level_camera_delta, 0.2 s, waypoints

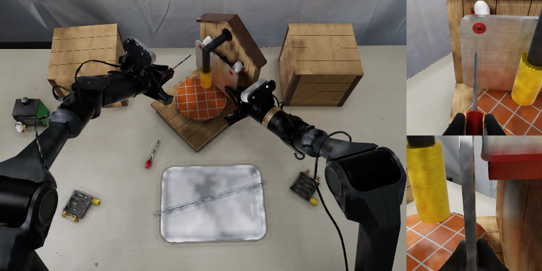R 66 727 495, -66 20 72, 74 0 67, 4. L -93 658 498, 61 50 62, 71 1 -71, 10. Camera 852, -1 89 45, 100 1 0

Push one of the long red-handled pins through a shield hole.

R500500500500500500496 L503492505502505496490
